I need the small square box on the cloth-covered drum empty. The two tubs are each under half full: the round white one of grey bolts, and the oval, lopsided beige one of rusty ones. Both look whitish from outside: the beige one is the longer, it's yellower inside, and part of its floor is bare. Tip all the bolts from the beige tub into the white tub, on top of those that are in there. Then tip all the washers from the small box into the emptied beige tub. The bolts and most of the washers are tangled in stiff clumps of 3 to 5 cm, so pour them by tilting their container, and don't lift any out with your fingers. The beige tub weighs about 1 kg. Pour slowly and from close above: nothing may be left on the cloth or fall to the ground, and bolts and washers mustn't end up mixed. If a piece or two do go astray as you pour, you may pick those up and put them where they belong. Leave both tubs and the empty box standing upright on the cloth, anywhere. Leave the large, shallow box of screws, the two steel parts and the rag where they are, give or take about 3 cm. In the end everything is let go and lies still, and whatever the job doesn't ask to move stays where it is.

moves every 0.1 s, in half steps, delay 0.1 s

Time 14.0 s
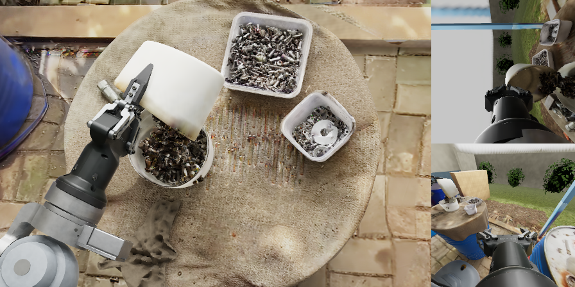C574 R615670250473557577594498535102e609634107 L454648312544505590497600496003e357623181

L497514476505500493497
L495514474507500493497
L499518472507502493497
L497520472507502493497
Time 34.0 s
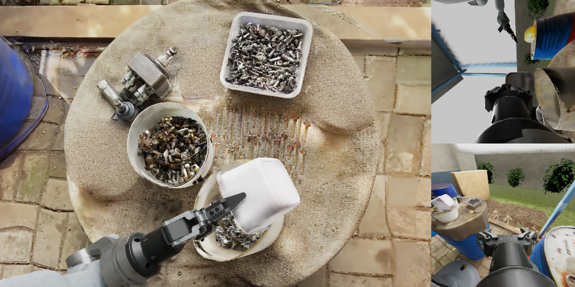C574 R615670250473557577594498535102e609634107 L482668270584467542530594514005e368620220

L499510496
L498506498
L500504498
L500504498
L500504498
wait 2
L505500505495498507495
L508496511490496514495
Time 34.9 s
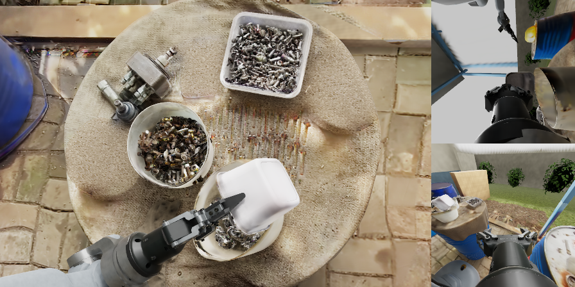C574 R615670250473557577594498535102e609634107 L483670270585469543528595513005e368618219

L514488520486494521495
L517484527483492528495
L521478526483492530495
L523480524483492528495
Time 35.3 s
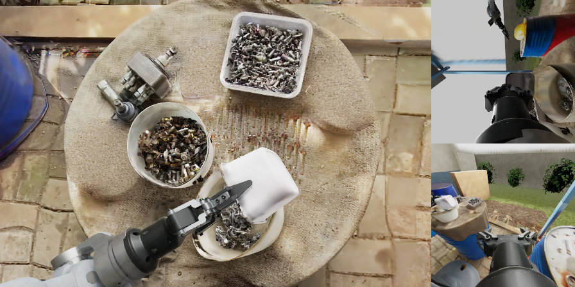C574 R615670250473557577594498535102e609634107 L485670276586493550507600502005e363612208

L525484524483492528495
L525488526481492528495
L527490525481492528495
L527492525481492528495
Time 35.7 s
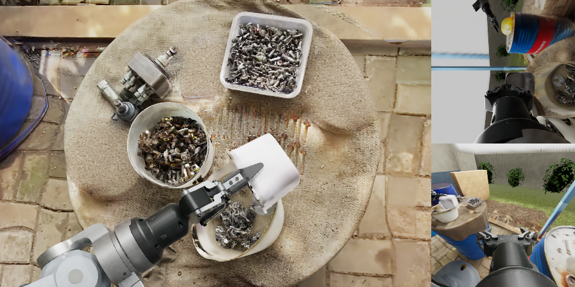C574 R615670250473557577594498535102e609634107 L490671282581520555486598485005e361607202

L529498525481494528495
L529500525481494528495
L528506527481494528495
L526508528479494528495
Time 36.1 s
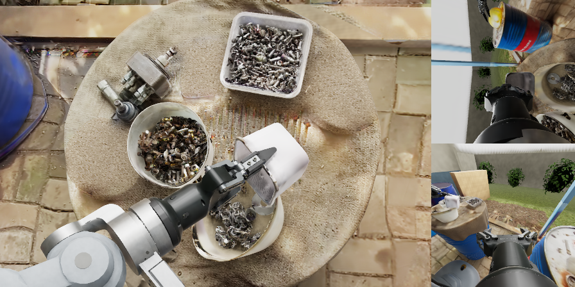C574 R615670250473557577594498535102e609634107 L495673287571545554467589468005e367597212

L524512530479494528495
L523512534479494528495
L523516534479492526495
L522516539479492526495
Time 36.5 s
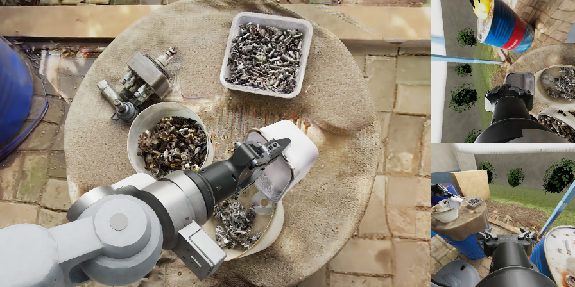C574 R615670250473557577594498535102e609634107 L499678292557568547452573451005e381584226

L523524534477492527495
L522524539476492525495
L521526537476492523495
L519528537476490523495
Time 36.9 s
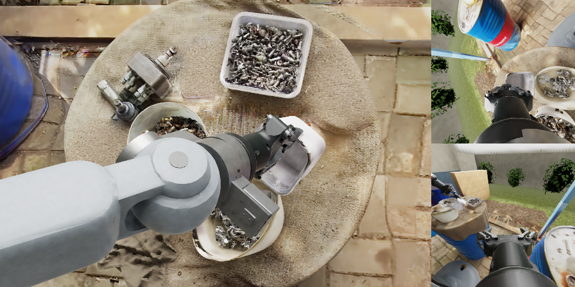C574 R615670250473557577594498535102e609634107 L503685297540585534443552436005e400576239

L521532535474490523495
L521534535474490523495
L519536535474490523495
L519538533474490521495
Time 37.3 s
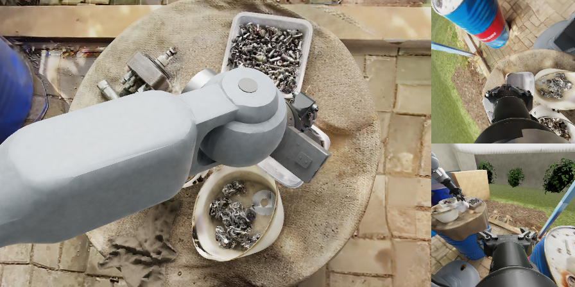C574 R615670250473557577594498535102e609634107 L507694300522596517440527425005e420576249

L519542533471488520495
L516544532471488520495
L512546528475488517495e577578540
L509544527476488515495e566588536
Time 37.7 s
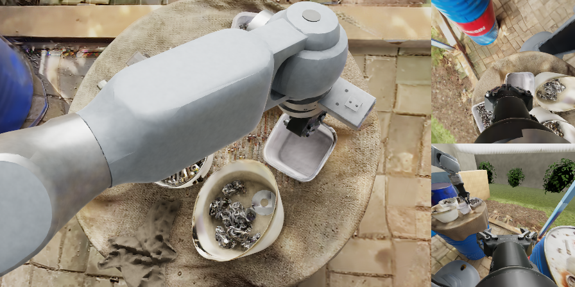C574 R615670250473557577594498535102e609634107 L509704303506600497443501418005e439585257

L508536519481490510495
L510524519489494506495
L503512514
L502508508e495522505
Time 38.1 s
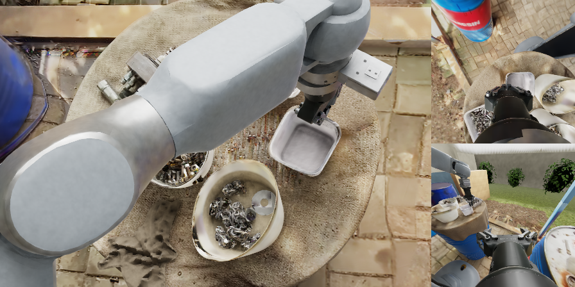C574 R615670250473557577594498535102e609634107 L510710305501599487447489416005e447596261

L500502502500500500528e487514505
L502500500500500498528
L500498502502500500523
L498498502502498500506
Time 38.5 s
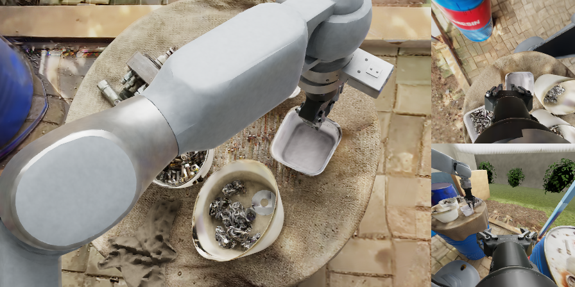C574 R615670250473557577594498535102e609634107 L510711305501599487447489416031e446598262

hold
hold
hold
L500492502
L500486502
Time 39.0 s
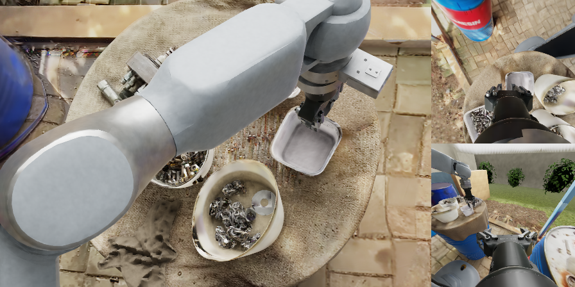C574 R615670250473557577594498535102e609634107 L510710306501599487447490416031e446597262

L499466504
L499450506
L497436505500500500540
L494434499500500500540e480474492
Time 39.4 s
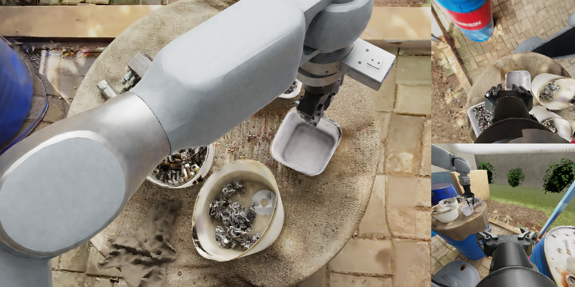C574 R615670250473557577594498535102e609634107 L510701307501599487447489416041e444593260

L490432492500500498540e472470491
L489434486500500498540
L491448485500500500529
L493462487500500500516
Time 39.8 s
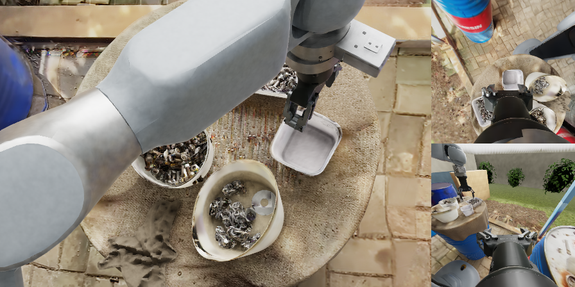C574 R615670250473557577594498535102e609634107 L508688305501599488447490416097e441587258

L496482491
L499494496
hold
hold
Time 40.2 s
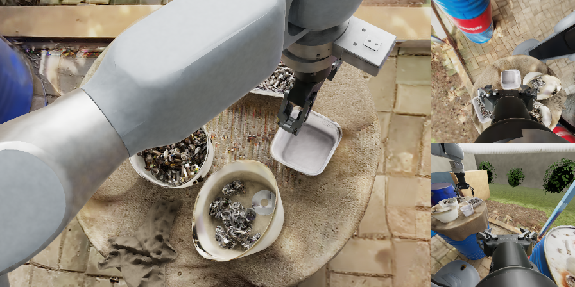C574 R615670250473557577594498535102e609634107 L507686304501599488447490416101e439585258

hold
hold
hold
hold
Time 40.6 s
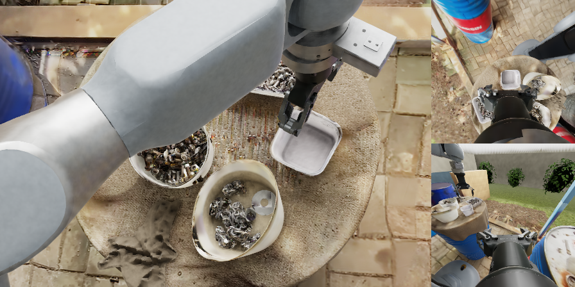C574 R615670250473557577594498535102e609634107 L507686304501599487447490416101e439585258

hold
hold
hold
hold
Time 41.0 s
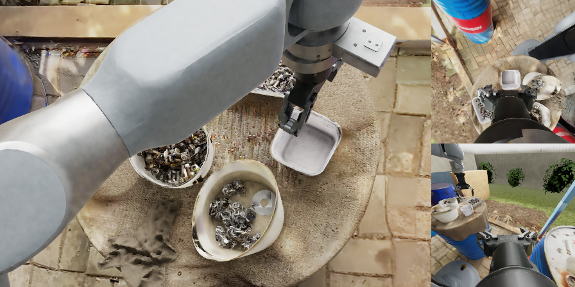C574 R615670250473557577594498535102e609634107 L507686304501599487447490416101e439585258

hold
hold
hold
hold
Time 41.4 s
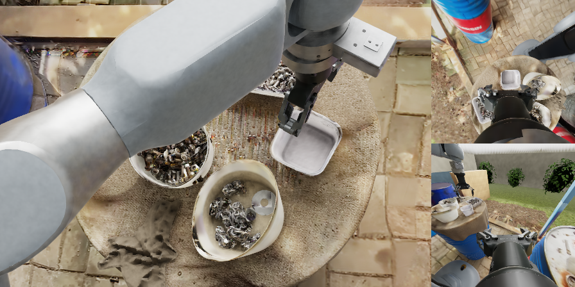C574 R615670250473557577594498535102e609634107 L507686304501599487447490416101e439585258

done
